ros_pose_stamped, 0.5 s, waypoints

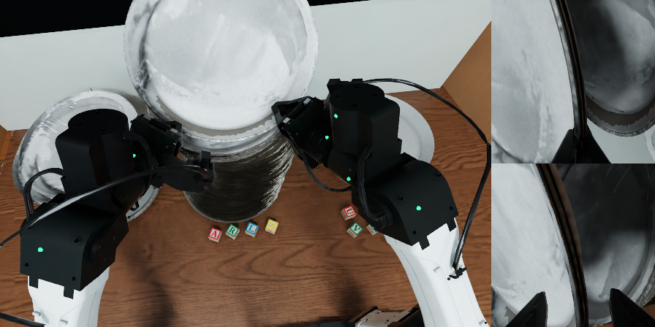R 359 -75 489, 81 41 -42, -22 -45 -86, 40. L 353 109 494, 83 -34 -45, -29 43 -86, 5. Camera 54 11 912, 46 -3 -89, -10 -99 -2
right_pose: {position: {x: 0.3592, y: -0.0750, z: 0.4888}, orientation: {x: -0.776, y: 0.327, z: -0.351, w: 0.409}}
right_gripper: {position: 0.0401}
left_pose: {position: {x: 0.3527, y: 0.1086, z: 0.4937}, orientation: {x: -0.366, y: 0.768, z: -0.388, w: 0.355}}
left_gripper: {position: 0.0053}

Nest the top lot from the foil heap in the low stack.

right_pose: {position: {x: 0.3585, y: -0.0757, z: 0.4909}, orientation: {x: -0.775, y: 0.328, z: -0.352, w: 0.409}}
right_gripper: {position: 0.0017}
left_pose: {position: {x: 0.3531, y: 0.1085, z: 0.4936}, orientation: {x: -0.367, y: 0.768, z: -0.388, w: 0.355}}
left_gripper: {position: 0.0000}
